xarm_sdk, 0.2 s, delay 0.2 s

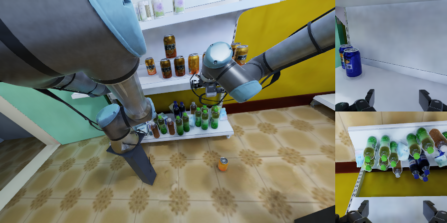R 335 97 683, 68 18 -71, -26 97 0, 88. L 359 638 828, 68 66 -32, 70 -72 0, 74. Camera -261 41 997, 70 37 -61, 34 -92 -17
right.set_servo_cartesian([335.0, 97.0, 682.7, -179.9, 44.9, -164.8])
right.set_gripper_position(849)
left.set_servo_cartesian([359.4, 638.1, 828.3, -179.6, -71.2, 43.7])
left.set_gripper_position(722)

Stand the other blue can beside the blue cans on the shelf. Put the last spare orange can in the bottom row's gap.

right.set_servo_cartesian([323.6, 86.7, 653.4, -179.9, 44.8, -165.0])
right.set_gripper_position(848)
left.set_servo_cartesian([353.4, 602.4, 832.3, -179.5, -71.2, 44.6])
left.set_gripper_position(718)
